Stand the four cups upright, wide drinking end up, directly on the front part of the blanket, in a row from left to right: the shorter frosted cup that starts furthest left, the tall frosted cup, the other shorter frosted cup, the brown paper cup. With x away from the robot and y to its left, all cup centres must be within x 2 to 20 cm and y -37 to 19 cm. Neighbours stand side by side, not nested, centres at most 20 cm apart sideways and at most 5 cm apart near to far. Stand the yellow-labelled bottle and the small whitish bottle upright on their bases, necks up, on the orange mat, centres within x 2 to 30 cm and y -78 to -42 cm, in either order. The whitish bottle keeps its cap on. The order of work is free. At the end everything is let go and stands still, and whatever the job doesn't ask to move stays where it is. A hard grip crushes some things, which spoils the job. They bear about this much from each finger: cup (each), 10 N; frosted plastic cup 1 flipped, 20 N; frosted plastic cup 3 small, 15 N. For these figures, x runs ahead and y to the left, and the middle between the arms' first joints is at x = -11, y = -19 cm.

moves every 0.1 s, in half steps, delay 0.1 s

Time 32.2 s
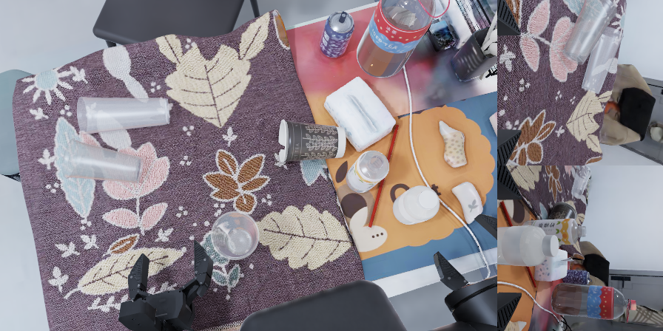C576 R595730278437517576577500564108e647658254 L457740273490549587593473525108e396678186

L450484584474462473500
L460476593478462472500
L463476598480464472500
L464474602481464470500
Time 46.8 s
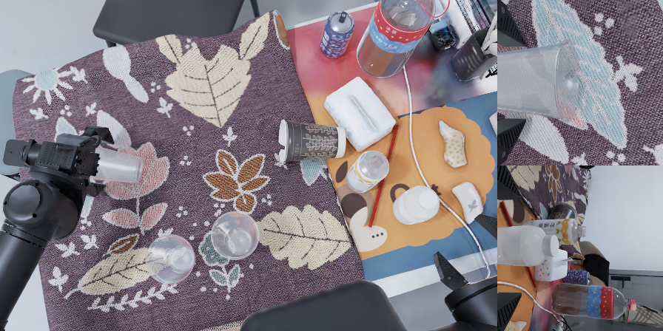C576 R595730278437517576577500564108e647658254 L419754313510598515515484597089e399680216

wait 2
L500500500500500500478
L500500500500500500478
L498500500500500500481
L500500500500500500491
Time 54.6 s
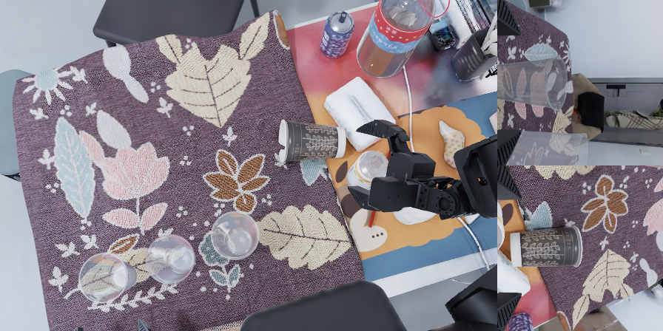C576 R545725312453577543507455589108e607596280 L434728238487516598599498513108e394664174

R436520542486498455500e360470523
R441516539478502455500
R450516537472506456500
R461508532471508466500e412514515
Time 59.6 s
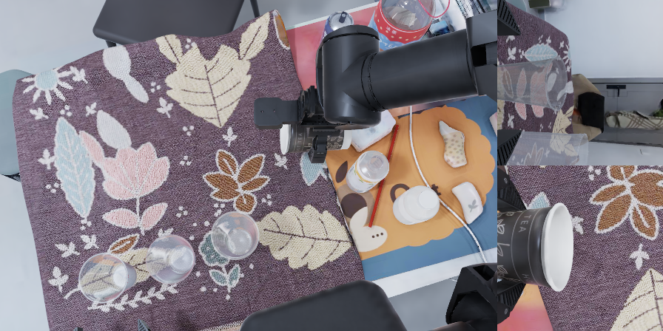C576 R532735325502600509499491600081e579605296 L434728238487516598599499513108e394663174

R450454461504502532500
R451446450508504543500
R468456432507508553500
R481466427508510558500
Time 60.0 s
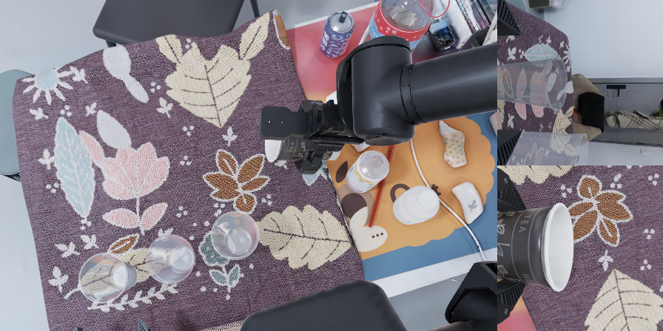C576 R523727318478597514504487599081e594605292 L434728238487516598599499513108e394663174

R497486421506510559500
R495494422506510559500e681644428
R498506425501512552500
R495506437500512548500
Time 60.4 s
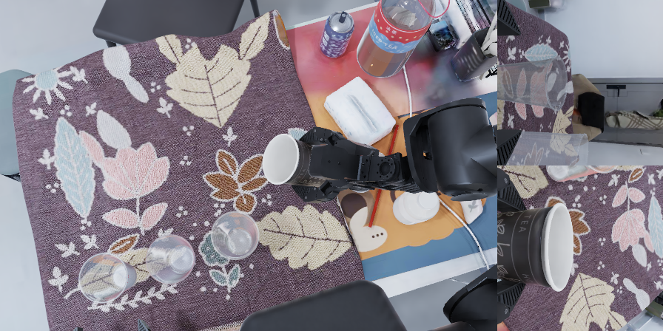C576 R521724304444579523515483597081e628624282 L434728238487516598599499513108e394663174

R495508447500510541500
R485506451500510541500
R508526452504510540500e511520482
R511542441500512548500
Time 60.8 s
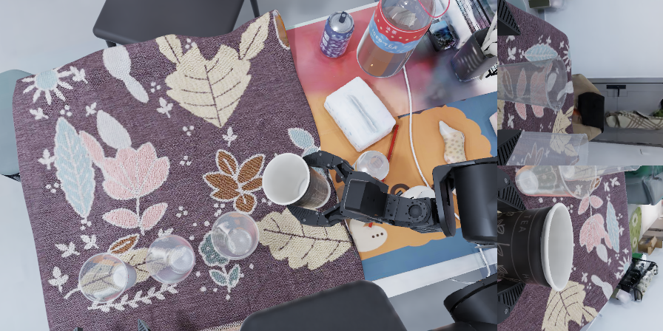C576 R519724296423557530526485595081e641643268 L434728238487516598599499513108e394663174

R506548442499512547500
R506550452499514545500
R502544468500512539500
R501542478500512531500
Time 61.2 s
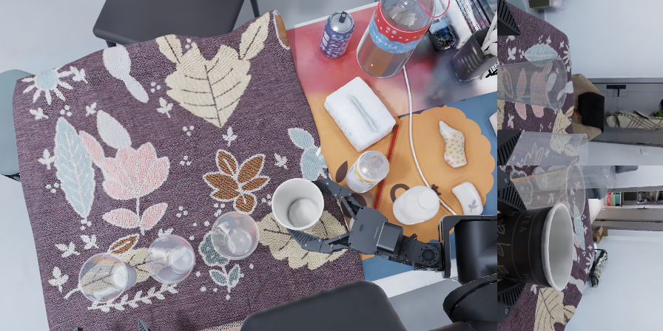C576 R519730286411527536536493593081e645665252 L434728238487516598599499513108e394663174

R500532490500510523500
R500530492500506518500
R500526498501504511500
R502526500
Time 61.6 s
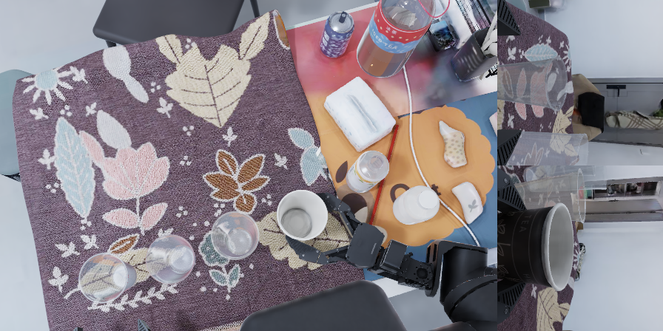C576 R518736283410513541541499591081e641681239 L434728238487516598599499513108e394663174

R500516500
R500510500
R500506500
R502504499
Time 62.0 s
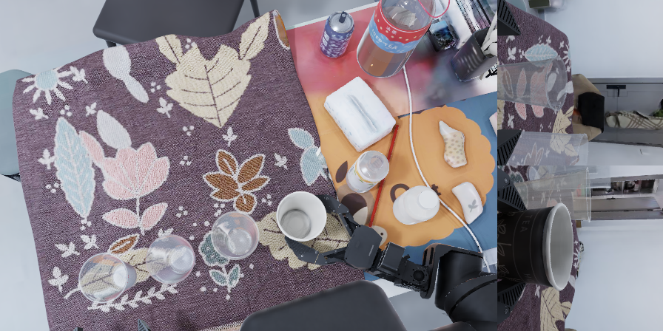C576 R518739283410511542542499591081e640684236 L434728238487516598599499513108e394663174

R502504499
R502504499
R502504499
R502504500
R502504500
R500504500
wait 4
R502504500500500498527
R502504499500500498527
R502494499500500502522
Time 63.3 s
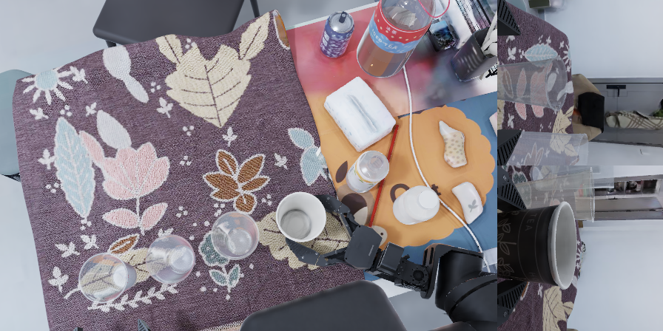C576 R519740283410513542542499591092e640684236 L434728238487516598599499513108e394663174

R502490499501500502509
R516488492
R529484484500500502500
R545476476
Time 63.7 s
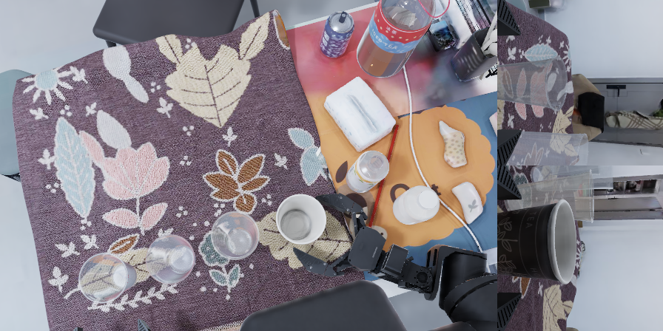C576 R521739282410512542542499591108e641682237 L434728238487516598599499513108e394663174

R557466471
R555462470
R549462471
R534466478
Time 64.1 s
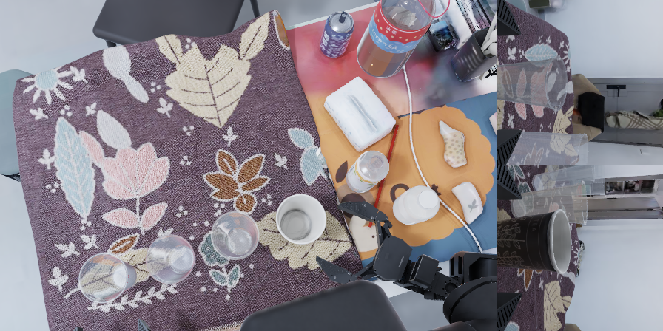C576 R532734277410512542543499590108e645672241 L434728238487516598599499513108e394663174

R525472484
R510482492
R501490496
R496492499
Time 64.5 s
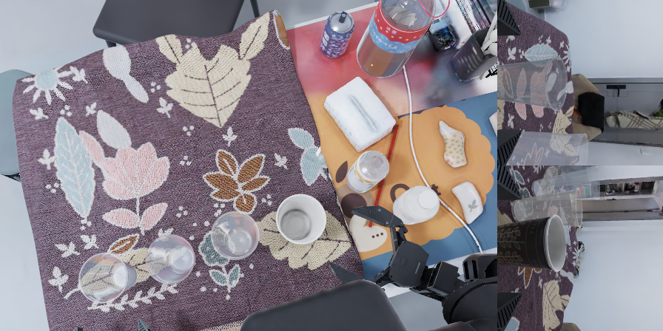C576 R537730274410512542542499591108e647666245 L434728238487516598599499513108e394663174

R496492499
R498492501
R498492501
R498494500
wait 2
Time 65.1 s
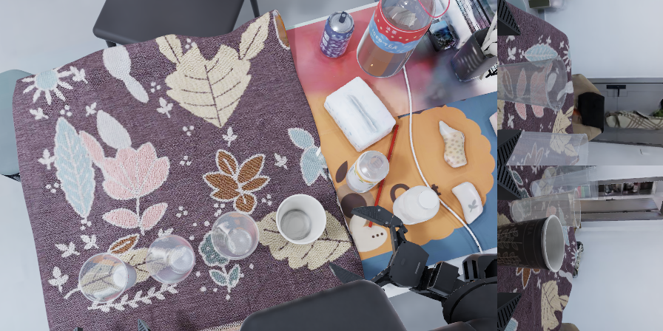C576 R536729274410512542542499591108e647666245 L434728238487516598599499513108e394663174

hold
hold
hold
hold
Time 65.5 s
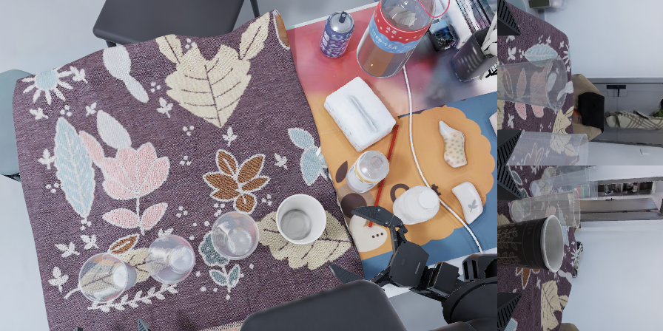C576 R536729274410512542542499591108e647666245 L434728238487516598599499513108e394663174

hold
hold
hold
hold
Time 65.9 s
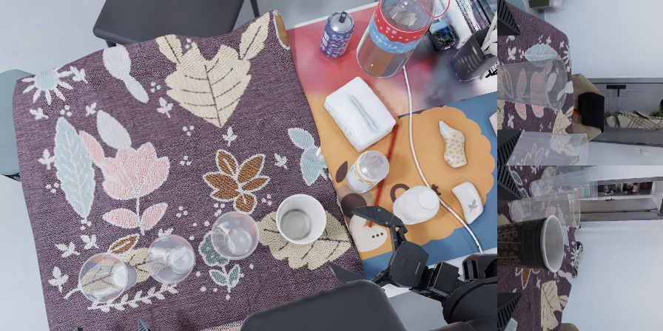C576 R536729274410512542542499591108e647666245 L434728238487516598599499513108e394663174

hold
hold
hold
hold
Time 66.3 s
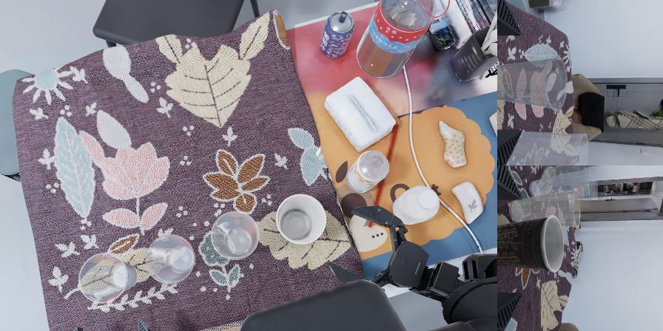C576 R536729274410512542542499591108e647666245 L434728238487516598599499513108e394663174

done
